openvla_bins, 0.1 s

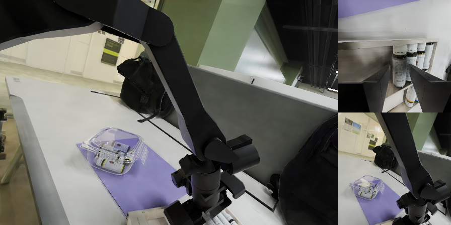R 90 257 399, 12 87 49, 87 -33 37, 32. Camera 318, 34 -91 -23

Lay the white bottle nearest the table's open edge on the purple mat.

129 127 128 128 128 127 96
